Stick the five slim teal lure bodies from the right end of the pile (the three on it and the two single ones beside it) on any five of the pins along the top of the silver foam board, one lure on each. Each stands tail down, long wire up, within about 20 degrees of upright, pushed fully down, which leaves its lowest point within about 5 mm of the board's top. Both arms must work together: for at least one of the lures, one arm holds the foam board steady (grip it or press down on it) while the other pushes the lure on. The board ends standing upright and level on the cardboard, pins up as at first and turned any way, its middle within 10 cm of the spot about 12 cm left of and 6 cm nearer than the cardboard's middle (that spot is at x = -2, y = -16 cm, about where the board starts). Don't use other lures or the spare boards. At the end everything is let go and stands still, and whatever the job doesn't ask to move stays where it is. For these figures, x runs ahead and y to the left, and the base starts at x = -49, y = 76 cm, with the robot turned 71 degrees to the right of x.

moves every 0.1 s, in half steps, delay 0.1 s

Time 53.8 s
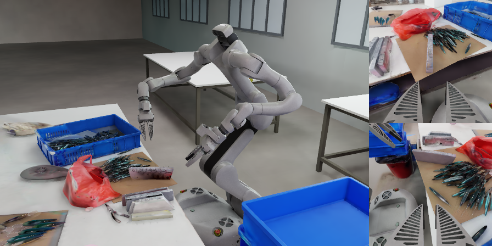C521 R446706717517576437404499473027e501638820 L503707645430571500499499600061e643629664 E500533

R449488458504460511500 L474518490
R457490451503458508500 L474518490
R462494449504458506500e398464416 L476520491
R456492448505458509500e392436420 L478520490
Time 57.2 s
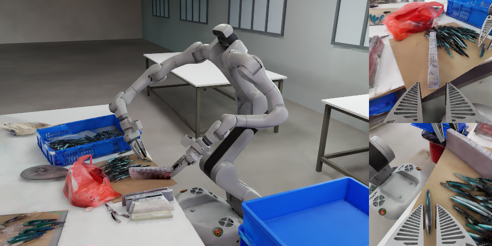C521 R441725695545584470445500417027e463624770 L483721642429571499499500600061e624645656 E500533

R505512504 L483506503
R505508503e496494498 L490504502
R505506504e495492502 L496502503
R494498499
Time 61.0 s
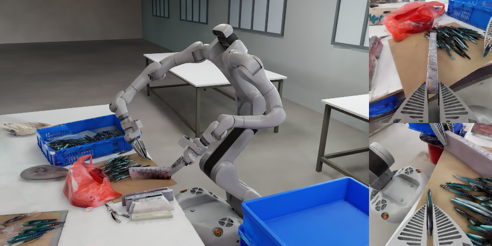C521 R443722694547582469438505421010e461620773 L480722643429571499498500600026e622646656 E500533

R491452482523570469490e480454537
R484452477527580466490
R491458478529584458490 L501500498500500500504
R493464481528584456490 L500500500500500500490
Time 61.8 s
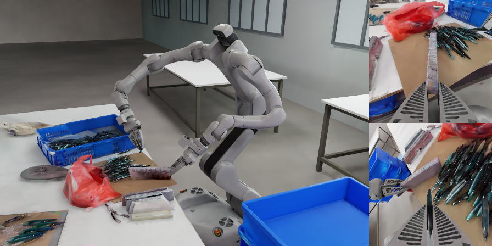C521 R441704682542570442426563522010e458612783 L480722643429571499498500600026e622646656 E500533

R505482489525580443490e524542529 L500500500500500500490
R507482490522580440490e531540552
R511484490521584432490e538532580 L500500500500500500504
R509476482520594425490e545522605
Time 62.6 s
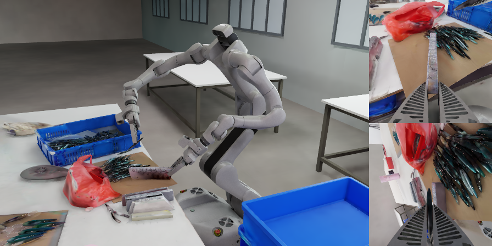C521 R433689665515556419518579558010e469625797 L480722643429571499498500600026e622646656 E500533

R553524510504624374490e734690500
R553526514497630370490e736666472
R547528509489632373490e740644432 L501500498500500500490
R537522497482636379490e743622380
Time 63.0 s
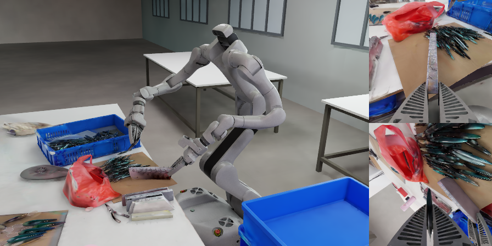C521 R433687657496552415573560533010e492647795 L480722643429571499498500600026e622646656 E500533

R527524489479632390490e741592337 L500500500500500500504
R516526481479628404490e736556300
R513528477482604425490e699518304
R514526467485574447490e651486330 L500500500500500500490
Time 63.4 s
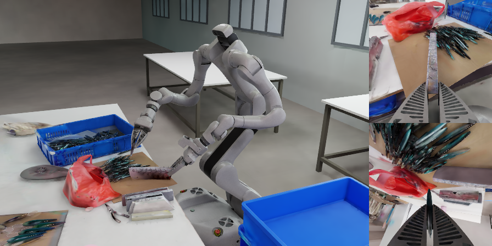C521 R434690653467552421594519473010e521660776 L480722643429571499498500600026e622646656 E500533

R508516460489536473490e575478394
R496512463495510491490 L500500500500500500504
R488506483
R488492492
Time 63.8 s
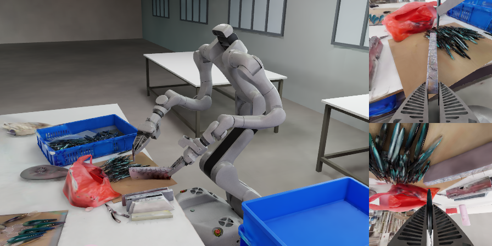C521 R435695647458555428587500450010e537658756 L480722643429571499498500600026e622646656 E500533

R493488497
R494490499 L500500500500500500490
R494490499
R494492499 L500500500500500500504
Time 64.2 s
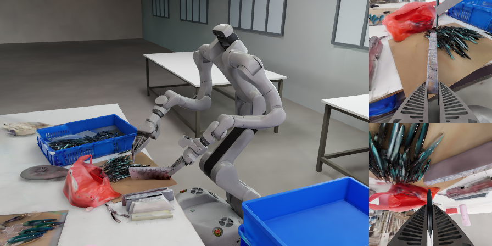C521 R435695646458555428587500450010e536658755 L480722643429571499498500600026e622646656 E500533

R496494500
R497496501
hold
L500500500500500500490
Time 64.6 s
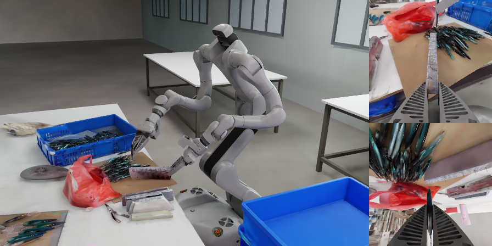C521 R434694646458555428587501450010e536658755 L480722643429571499498500600026e622646656 E500533

hold
L500500500500500500504
R502504501
R504510502
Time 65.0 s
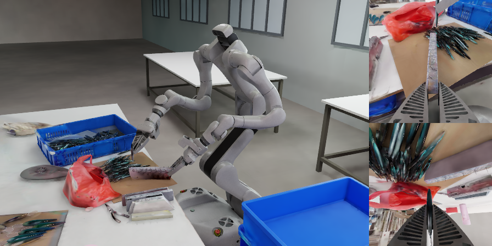C521 R434694646458554428587501450010e536658755 L480722643429571499498500600025e622646656 E500533

R507516503
R510520502 L500500500500500500490
R510520502e518496495
R510520498e517496492 L500500500500500500504
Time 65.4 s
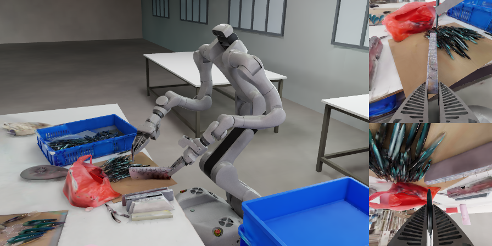C521 R434695647457554428587502450010e538658756 L480722643429571499498500600025e622646656 E500533

R508516497
R500514500
R503512499
R510512494 L500500500500500500490
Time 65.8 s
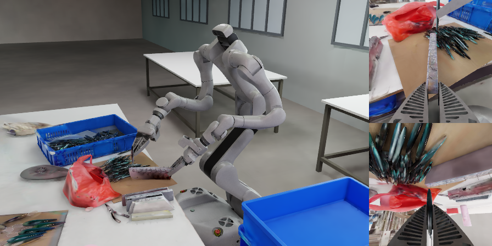C521 R434697647457554428586502450010e539658755 L480722643429571499498500600026e622646656 E500533

R509516495
R506524496 L500500500500500500504
R507530499
R509536504
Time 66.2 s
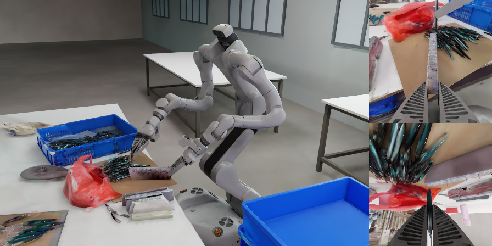C521 R433697646456553427587503450010e539658755 L480721643429571499498500600025e622646656 E500533

R510534507501500494490
R514534509503500493490 L500502500500500500490
R500500500500500500490
L500502500501500498504
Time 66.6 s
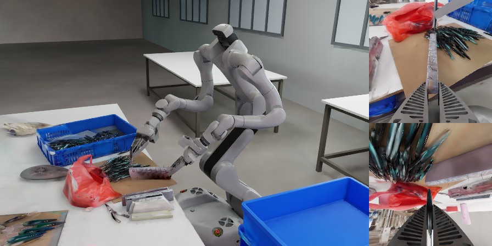C521 R433697645456551426587503450010e539658755 L480721643429570499498500600025e622646656 E500533

hold
R503504499
R503504499
R503504499 L499500502500500500490
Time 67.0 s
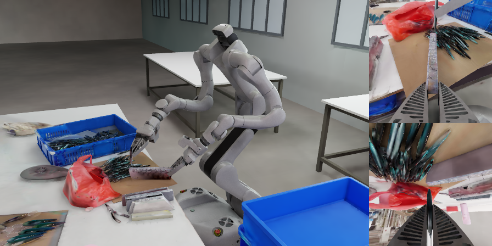C521 R432697645456551426587503450010e539658755 L480722642430571499498500600025e622646656 E500533

R505500503
R507494503502500496490 L499500502500500500504
R511492505503502493490
R514490502503502493490
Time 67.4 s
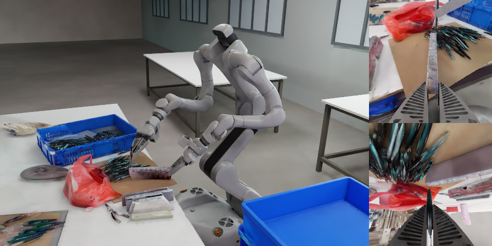C521 R433697646456553427586502450010e539658755 L480722642429571499498500600025e622646656 E500533

R512492499
R505496498
hold
hold
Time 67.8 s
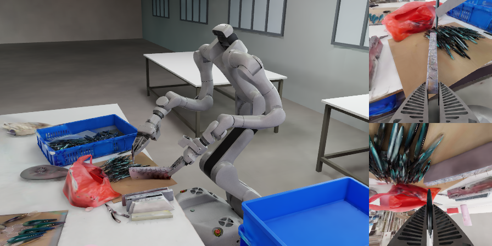C521 R435696646457555428586501449010e539657754 L480722643429571499498500600026e622647656 E500533

R503502499
R503504499
R503506499 L501500498500500500490
R503508499
R500510500 L501500498500500500504
R497508501
R498508499
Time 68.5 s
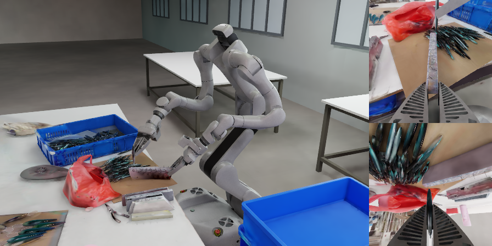C521 R435697646457555428586501449010e539657754 L480721643429571499498500600025e622647656 E500533

R501508498
R498510499
R497510501
R497508501
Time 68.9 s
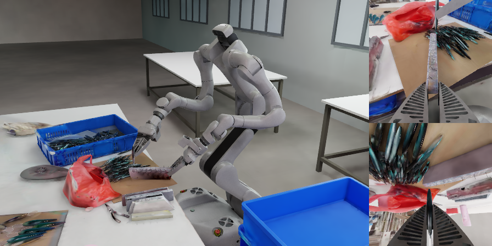C521 R435697646457554428586501449010e539657754 L480721642429571498498500600025e622646656 E500533

R499508502
R499508502
R499508502
R499508502
R499508502
R499508502 L499502502500500500490
R499508502 L499502502500500500504
R497508501
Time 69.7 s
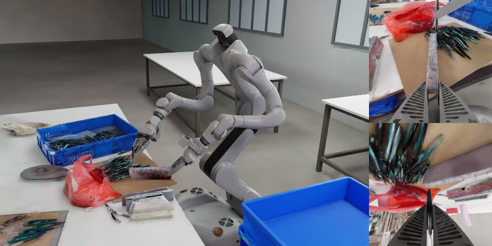C521 R435697646457554428586501449010e539657754 L480721642429571498498500600025e622646656 E500533

R496508503
R495508502
R496508500
R496504498
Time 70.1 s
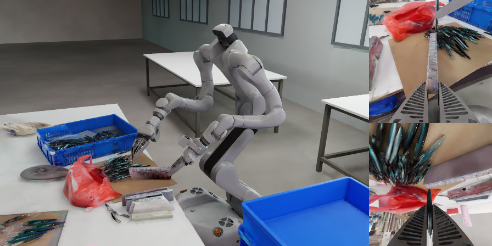C521 R434698646457555428586501449010e539657754 L480722642429571499498500600025e622646656 E500533

R496502498
hold
hold
hold
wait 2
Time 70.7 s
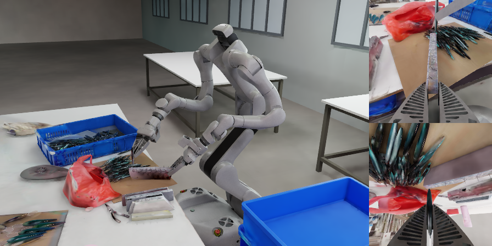C521 R434699646457555428586501449010e539657754 L480722643429571499498500600025e622647656 E500533

L501500498500500500490
R500504500 L500500500500500500504
R503510504
R503516504
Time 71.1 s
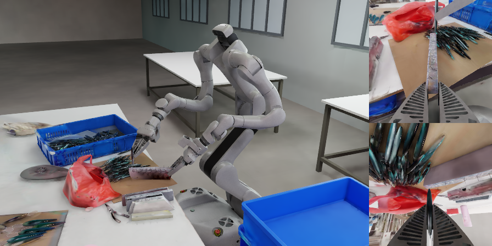C521 R434699646457554428586500449010e539657754 L480721642429571498498500600025e622647656 E500533

R502522505
R502520505
R502514505
R502510505
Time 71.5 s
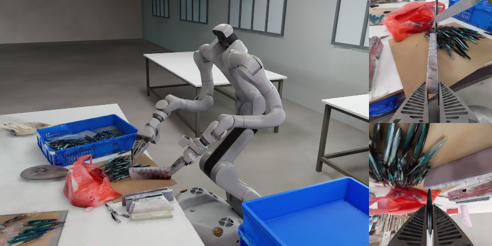C521 R434700646457554427586501449010e539657754 L480722642429571498498500600025e622646656 E500533

R502510505
R502510505
R503510504
R503508504
R503508504
R503510504
R502514505
R502514505
R505514504 L500500500500500500490
R505512504 L500500500500500500504
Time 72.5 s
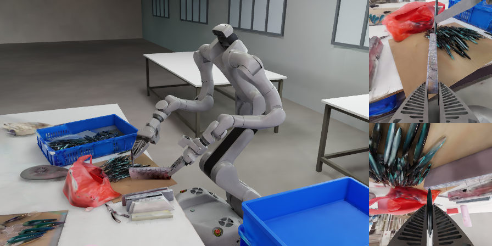C521 R434701646457553427586501449010e539657754 L480721642429571498498500600025e622646656 E500533

R504512506
R504514506
R505514504
R505512504
R505512504
R505512504504500497515
R505512504504500497515
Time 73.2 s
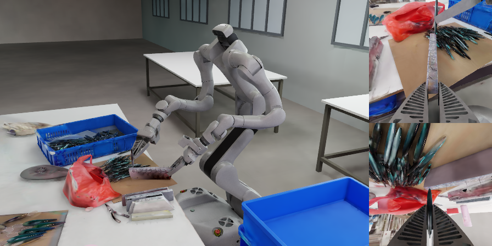C521 R434701646457553427586501449011e539657754 L480721642429571498498500600025e622646656 E500533

R505512504501500498514 L500502500500500500490
L500502500500500500504
R506486520505498509500
R511472543508494515500
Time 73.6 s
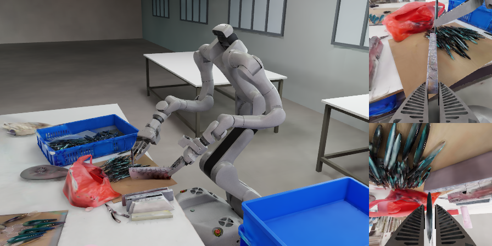C521 R434702647457554428586502449024e540658756 L480721643429571498498500600025e622646656 E500533

R505470560520486532500
R492474569532482548500
R478478576544474561500
R470478577553470570500
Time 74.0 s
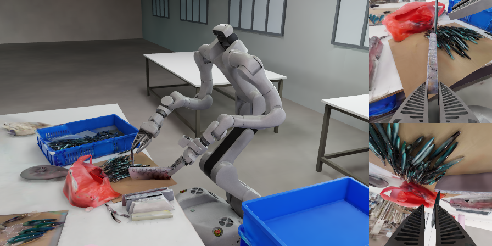C521 R434696658450554433586532461024e538660770 L480722642429571498498500600025e622646656 E500533

R462480580561468573500e434496611
R462486580565466568500e431486600
R465496574568464561500
R462500575572466558500
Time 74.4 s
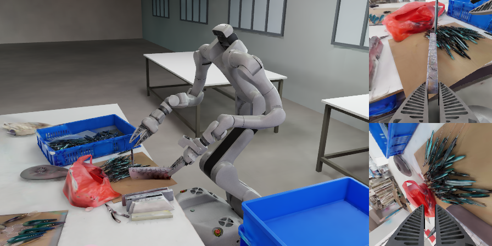C521 R428694674438554444564577504024e526659791 L480722642429571498498500600025e622646656 E500533

R457506577577466552500
R457514577582464547500
R452520579582462541500
R455530581586460534500
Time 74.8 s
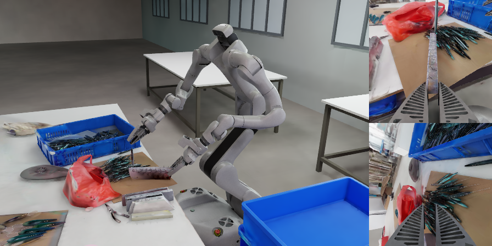C521 R422697689431558458527576559024e510653803 L480722642429571498498500600025e622646656 E500533

R454538584581454530500e546510511
R473528552556476513500e688586388
R505572564571472505500e689592357
R507616603591464499500e634564362
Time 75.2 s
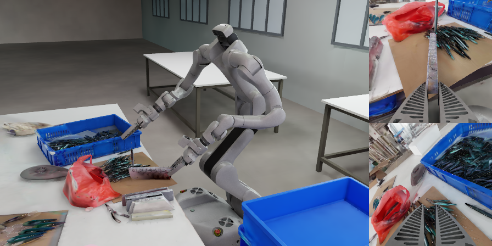C521 R412694695426558465497550587024e511653803 L480722643429571498498500600025e622646656 E500533

R490638639612454498500e554534395
R486638642609452494500e502516426
R482626631599452492500e468504450
R482596598570464493500e469500468
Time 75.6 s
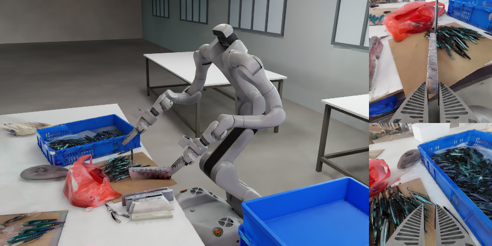C521 R410710709431570480477505597024e521660789 L480722643429571498498500600025e622646656 E500533

R486562558537480496500
R495528520512494497500
R498506504
R500500500
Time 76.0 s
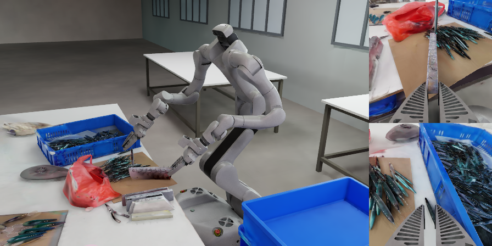C521 R407721719435575489465483592024e517660786 L480722642429571498498500600025e622646656 E500533

hold
hold
R498508508
R496516514
R496520514
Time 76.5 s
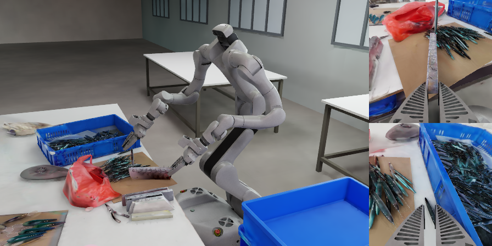C521 R407721720435575489465483592024e517660786 L480722642429571498498500600025e622646656 E500533

R499522511e523504493
R501520507e527506484
R507522503
R507520503
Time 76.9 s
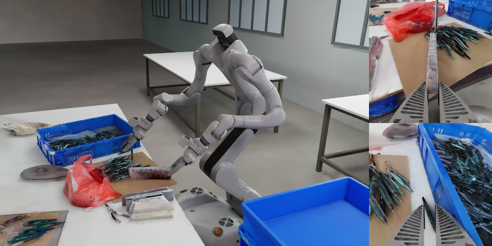C521 R406724721435575489465483592024e520660785 L480722642429571498498500600025e622646656 E500533

R502514501
R502512501
R500510500e517504488
R500506500e518504486
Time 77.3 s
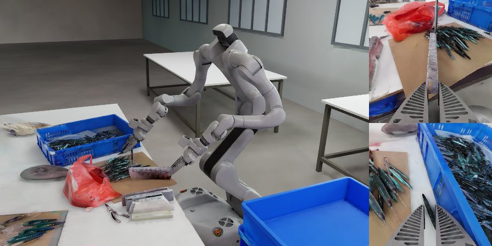C521 R406727722435575489465483592024e520660785 L480722643429571498498500600025e622646656 E500533

R504506500
R504504502
R503504504
R503504504
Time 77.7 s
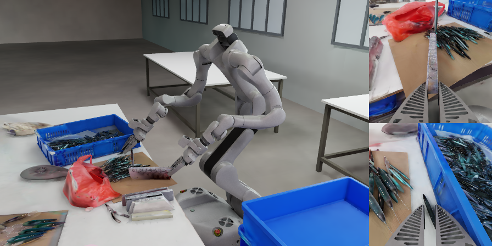C521 R407727721435575489465483592024e522661783 L480722642429571498498500600025e622646656 E500533

hold
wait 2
R501500498495500497494
R503500495488500497494
R507500490485500495500
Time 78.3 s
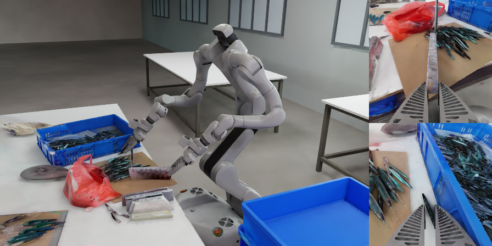C521 R407727722436576488465485592020e522660784 L480722642429571498498500600025e622646656 E500533

R506500487483500494500
R506500487483500494500
R505500489485500495500
R503500493490500498500
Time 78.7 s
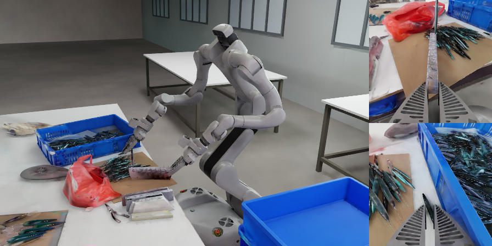C521 R408728720439576480464496593018e523660786 L480722642429571498498500600025e622646656 E500533

R500498496
R500498496
R500498496
R500498496
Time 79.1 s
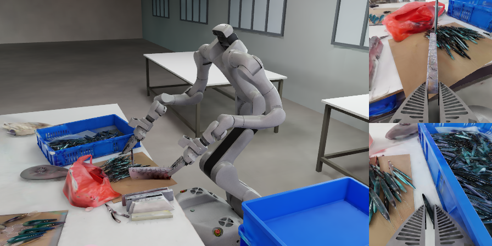C521 R408728720439576478464498593018e523660787 L480722642429571498498500600025e622646656 E500533

hold
hold
L500500500500500500490
R501500498500500500482 L500500500500500500504
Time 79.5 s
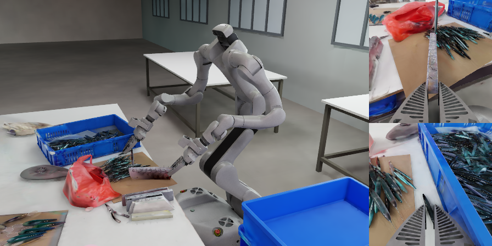C521 R408728720439576478464499593018e523660788 L480722642429571498498500600025e622646656 E500533

R500500500500500500482
R500500500500500500488
R500500500500500500488
R505484494500500500488
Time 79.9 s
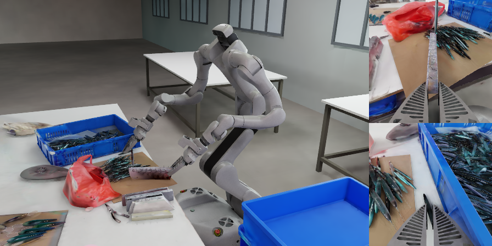C521 R408728720439576477464499593012e523660787 L480722643429571498498500600025e622646656 E500533

R510468489
R513462486
R511462485
R507478490
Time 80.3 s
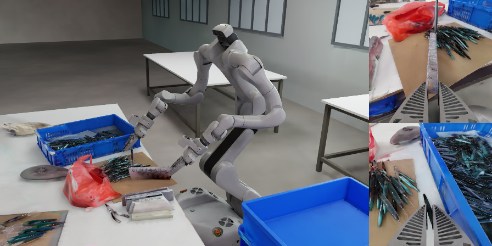C521 R409722718439576477464499593012e524660786 L480722643429571498498500600025e622646656 E500533

R502492496
hold
hold
R515472472466518502490
R532442442430538502490
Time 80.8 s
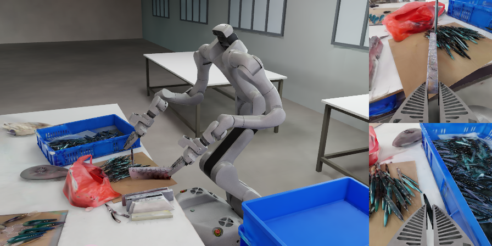C521 R410718716438575475466503594012e527660784 L480722642429571498498500600025e622646656 E500533

R550440426414546495490
R555446431413544488490
R550448431413540479490
R547452434412538471490e600466419
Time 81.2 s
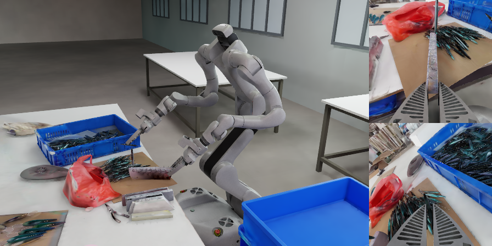C521 R417705701431557456494557582012e550659778 L480722642429571498498500600025e622646656 E500533

R545458433414534462490e572466417
R545464433416530453490
R542472434424528446490
R541476431427526439490e522472435
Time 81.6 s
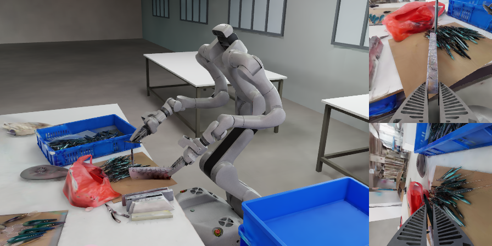C521 R426695687434544440530589533012e563652763 L480722642429571498498500600025e622646656 E500533

R542482429433524431490e509472438
R544492430442522426490
R540488426448524422490
R540492426453526418490e486498478
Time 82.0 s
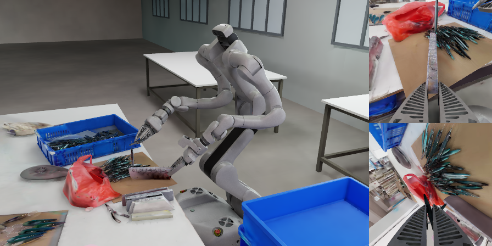C521 R436691673445545430572568486012e565647750 L480722642429571498498500600025e622646656 E500533

R537500431462530416490e472506480
R538508434470530413490
R534508432478530416490
R532506429481530423490
